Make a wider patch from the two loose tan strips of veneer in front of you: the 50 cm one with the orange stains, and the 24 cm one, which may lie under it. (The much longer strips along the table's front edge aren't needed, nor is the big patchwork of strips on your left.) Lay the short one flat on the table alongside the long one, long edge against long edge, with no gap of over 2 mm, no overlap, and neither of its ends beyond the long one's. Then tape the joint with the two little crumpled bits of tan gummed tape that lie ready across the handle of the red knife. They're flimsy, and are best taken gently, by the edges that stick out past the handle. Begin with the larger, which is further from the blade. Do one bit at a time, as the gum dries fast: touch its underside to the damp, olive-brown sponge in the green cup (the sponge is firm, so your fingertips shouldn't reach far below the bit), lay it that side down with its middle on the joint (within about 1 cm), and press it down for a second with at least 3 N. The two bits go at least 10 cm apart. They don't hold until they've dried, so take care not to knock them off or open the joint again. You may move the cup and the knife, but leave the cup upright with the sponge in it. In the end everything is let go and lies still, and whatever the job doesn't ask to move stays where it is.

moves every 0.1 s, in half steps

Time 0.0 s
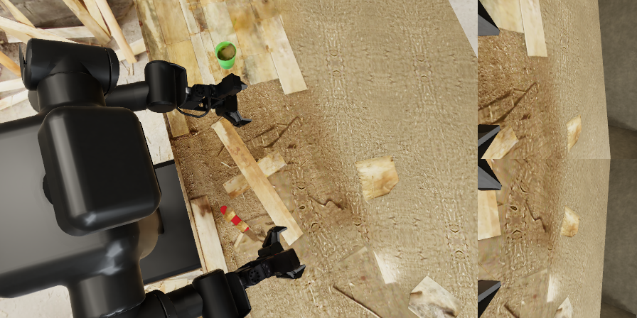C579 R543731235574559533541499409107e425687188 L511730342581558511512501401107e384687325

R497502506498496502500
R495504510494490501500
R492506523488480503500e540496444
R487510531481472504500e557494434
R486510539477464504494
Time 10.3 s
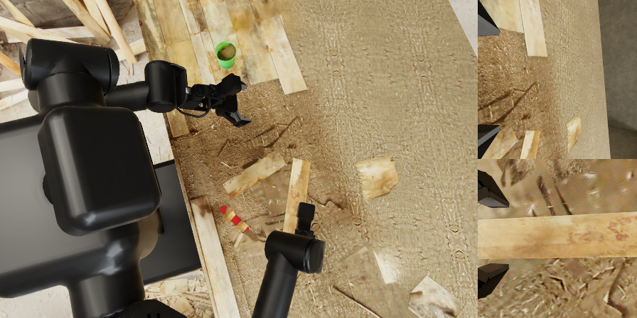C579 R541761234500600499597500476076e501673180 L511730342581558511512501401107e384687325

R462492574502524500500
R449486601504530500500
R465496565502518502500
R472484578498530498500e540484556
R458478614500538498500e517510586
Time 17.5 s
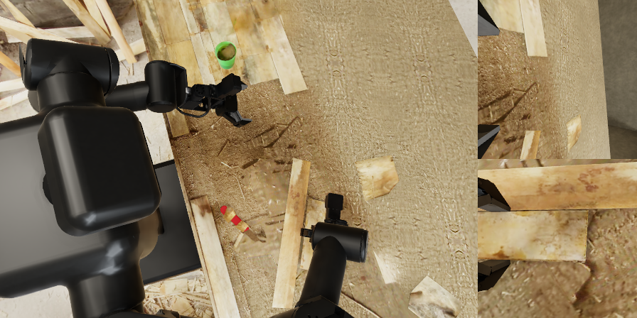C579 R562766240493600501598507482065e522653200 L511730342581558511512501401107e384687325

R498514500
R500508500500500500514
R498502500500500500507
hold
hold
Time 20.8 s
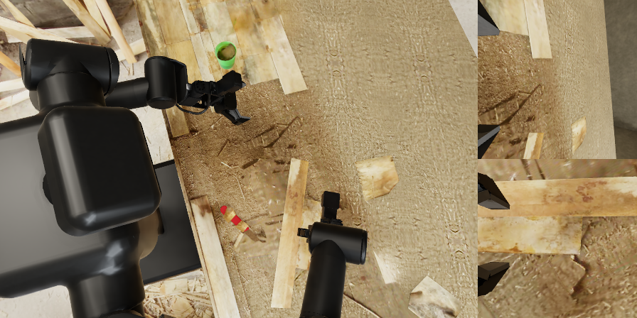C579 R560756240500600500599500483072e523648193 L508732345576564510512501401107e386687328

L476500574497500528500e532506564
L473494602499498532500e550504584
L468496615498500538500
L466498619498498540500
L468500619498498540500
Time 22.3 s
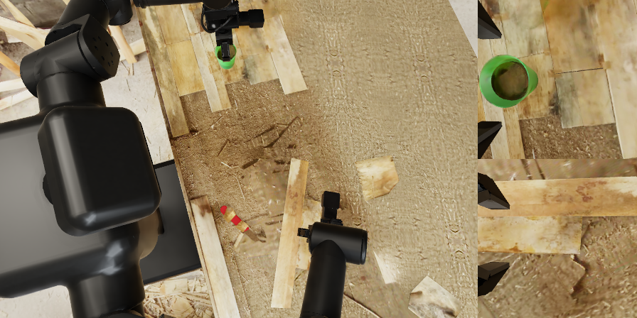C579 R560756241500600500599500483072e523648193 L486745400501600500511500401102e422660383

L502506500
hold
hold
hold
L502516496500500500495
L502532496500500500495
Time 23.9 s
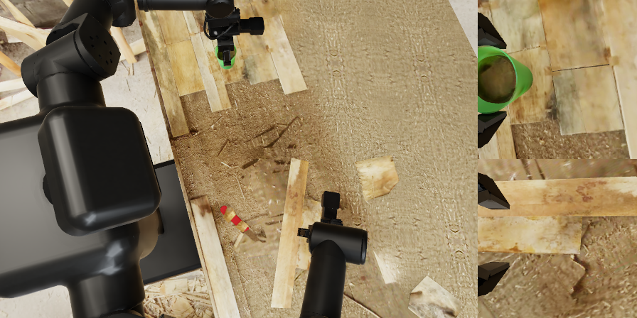C579 R560756241500600500599500483072e523648193 L487753399500600500511500401083e425661383

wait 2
L500500500500500500495
L500500500500500500495
L500500500500500500494
L500500500500500500494
L500500500500500500495
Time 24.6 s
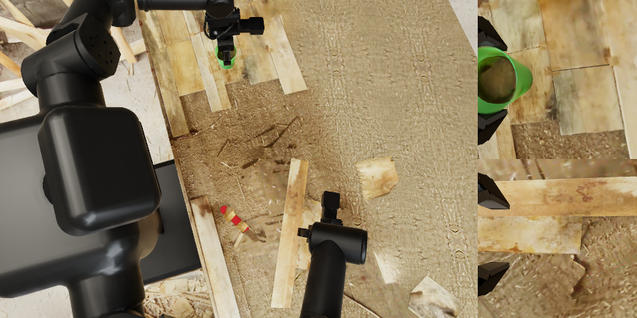C579 R560756241500600500599500483072e523648193 L487753399500600500511500401078e425661383

L500500500500500500495
L500492500500500500507
L500484500
L502474502
L500470502
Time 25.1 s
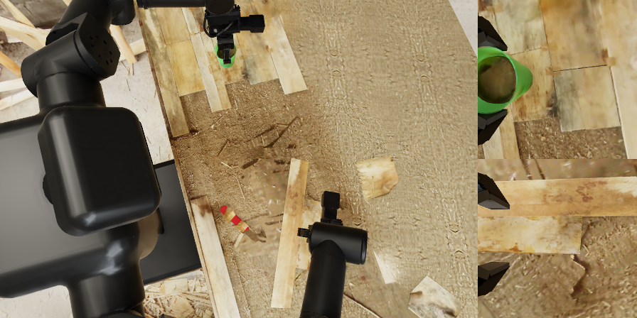C579 R560756241500600500599500483072e523648193 L487749399500600499511499401078e424660383

L507468471e497488508
L512468441e500502500
L521480410
L528496388
L527506372
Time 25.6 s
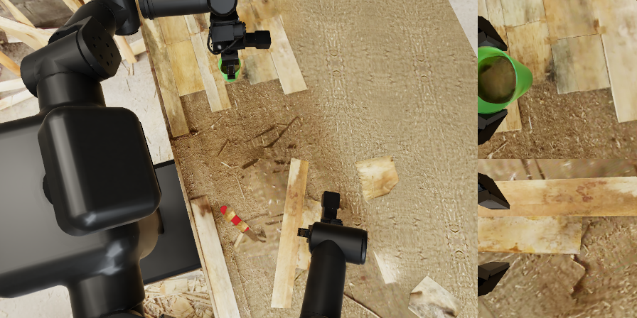C579 R560756241500600500599500483072e523648193 L491744379500600501511501401078e426666379

L527504378
L525504378e515510491
L523506376e520500498
L520502383
L523502376
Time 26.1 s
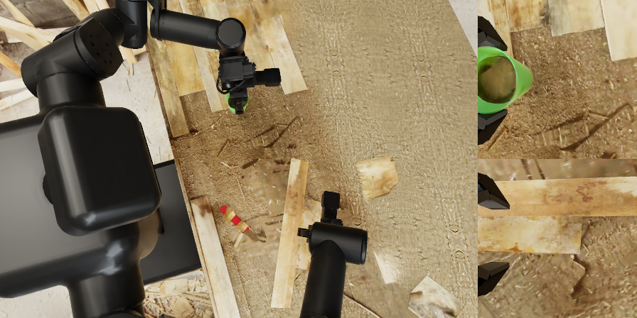C579 R560756241500600500599500483072e523648193 L498745348500600500512500401078e431672373

L525502372
L527502372e545520471
L527500374e551514469
L527498378
L525500374
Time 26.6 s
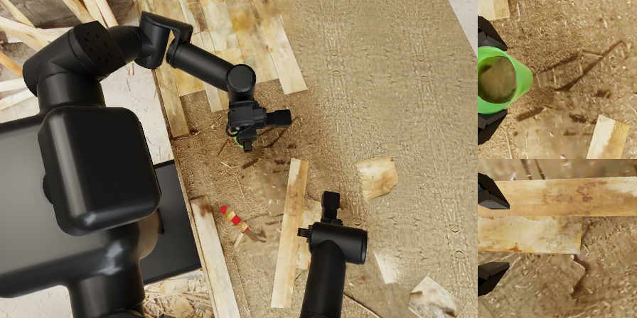C579 R560756241500600500599500483072e523648193 L505745316500600500512500401078e442680363

L525500374
L524500384e565502458
L525500394e566494461
L521504412
L516510421
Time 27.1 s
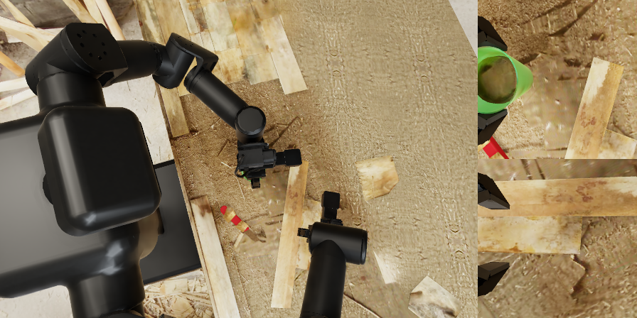C579 R560756241500600500599500483072e523648193 L510746291500600499511499401078e455682351

L509522451
L505532472e529488491
L503528492e527480509
L502518504
L502510504
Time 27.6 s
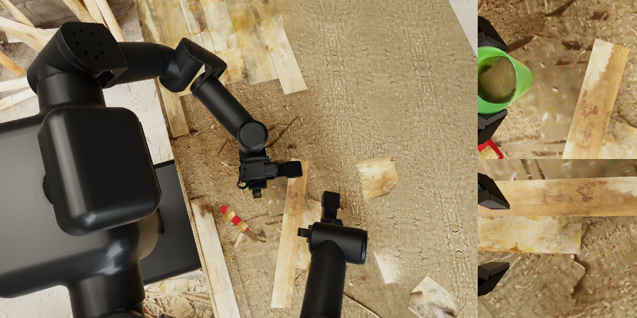C579 R560756241500600500599500483072e523648193 L512752284500600499511499401078e461681347

hold
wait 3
L500502498
L500506498
L500508498
L498508500e515484510
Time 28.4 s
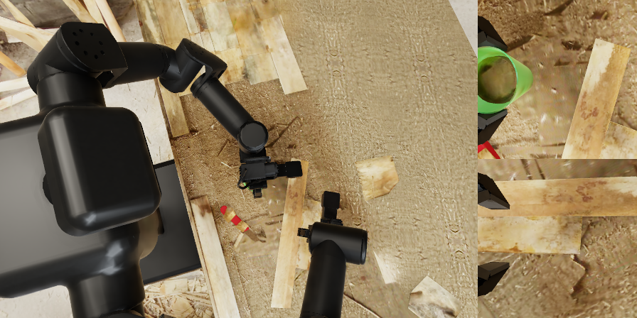C579 R560756241500600500599500483072e523648193 L512753284500600499512499401078e461681347

L498504500500500500514e515484512
L498502504502502500513
L498500502500500500509
hold
hold
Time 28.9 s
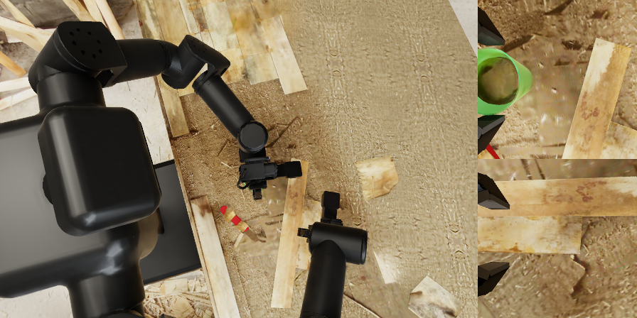C579 R560756241500600500599500483072e523648193 L512754284500600500511500401090e463679348

hold
hold
L500500500500500500510
L500500500500500500510
L500500500500500500507
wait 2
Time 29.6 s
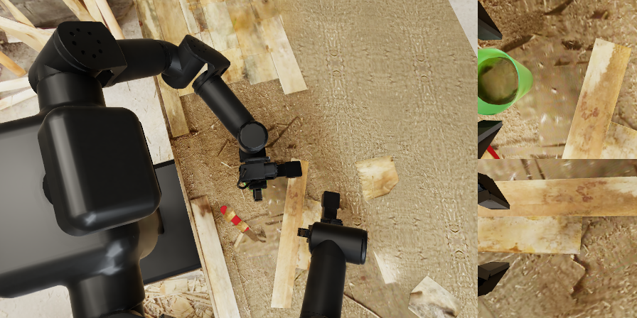C579 R560756241500600500599500483072e523648193 L512754284500600500511500401100e463679348

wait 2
R494500499500506500500 L500488500
R486498501500512500500 L500476500
R470498503500524502500 L500456500
R459498506500534502500 L502438500e520470524
R449496507500542502500 L498434540e508454557
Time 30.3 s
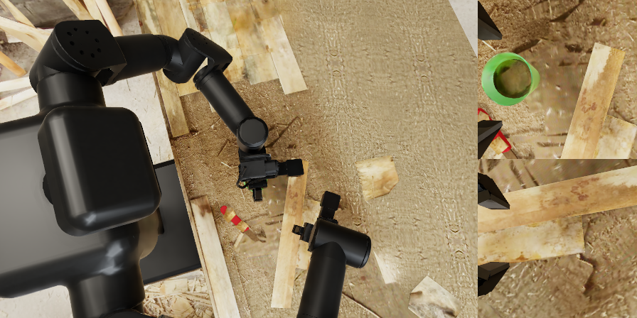C579 R554755241501600499593499463072e520652190 L511744284500600498512498401100e463675353

R441496506502546502500 L489438585
R439496508504548502500 L482462617
R439496506502548502500 L479476621
R439498506502548502494 L479484626e453436586
R439500506502548502494 L479484626e452430577
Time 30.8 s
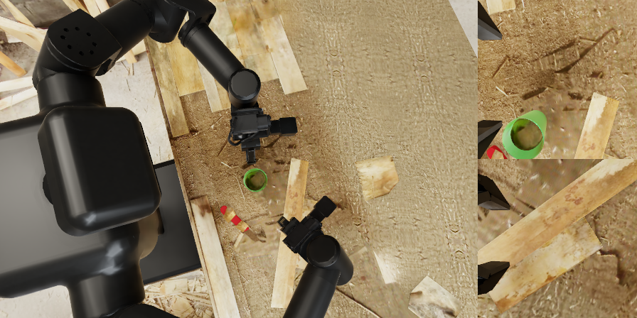C579 R540753243501600500567499426069e511663182 L505736314500600498511498401100e453662374

R437502504500548502495 L479484623
R435502507500548502500 L478486612
R432502511502546502500 L485488591
R430502513502546502500 L488490577
R430502515502546502500 L493492552
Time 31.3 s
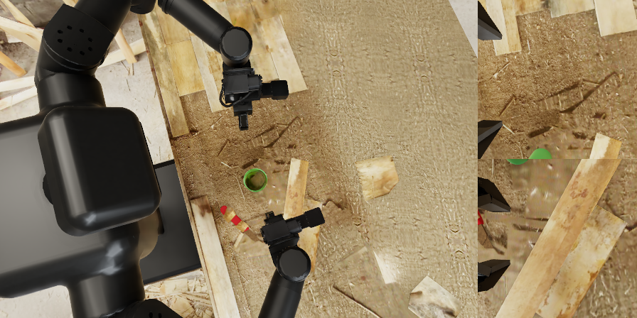C579 R525752245501600500528499404066e499670173 L500733337500600499511499401100e442652384

R428504517502546502500 L496494536
R425504520502548504495 L500498516
R425504522500546504495 L501500508
R427504527502546502500
R427504529502546502500
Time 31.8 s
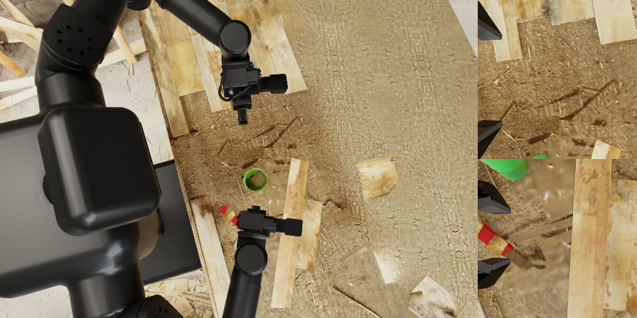C579 R509753250501600499483500401061e485678171 L500733340500600499511499401100e440650386

R431506525502546502500e456532514
R437506526502546502500e458530518
R446506519500542502500
R452506519502540504500
R450510519502534504500
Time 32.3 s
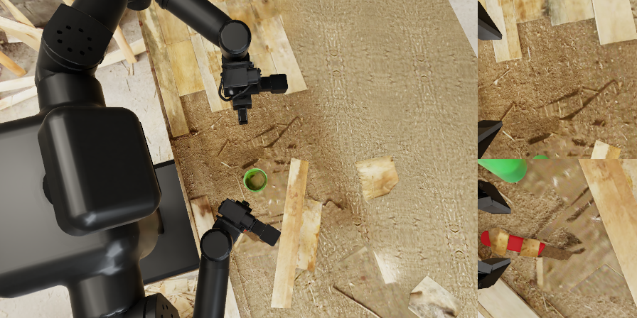C579 R498754255501600499448500415061e475685175 L500733340500600499511499401100e440650386

R446514520502526502500
R461518512500520502500e482514518
R479520504500518502500e497508514
R498514502500512500500
R498510502500508500500
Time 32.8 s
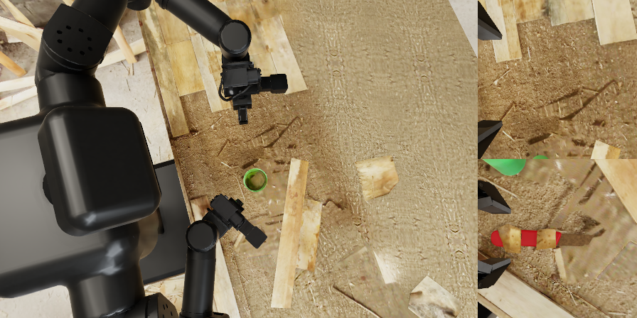C579 R492757257500600500432500426061e470689180 L500733340500600499511499401100e440650386

R500506502
hold
hold
hold
R496512500
R496520500
